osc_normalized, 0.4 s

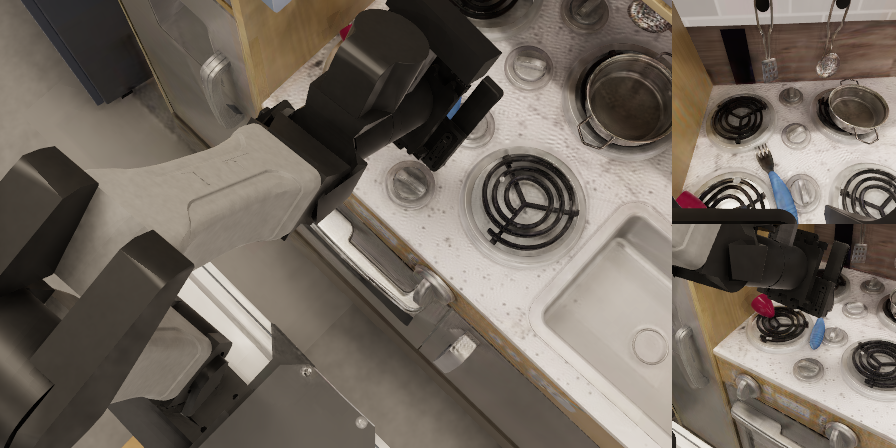R 350 12 106, 84 -5 -53, -7 -100 -1, 68. Camera 61 -137 824, 18 17 -97, 70 -71 0

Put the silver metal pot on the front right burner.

[0.152, -0.257, -0.008, 0.002, -0.001, -0.022, -0.67]
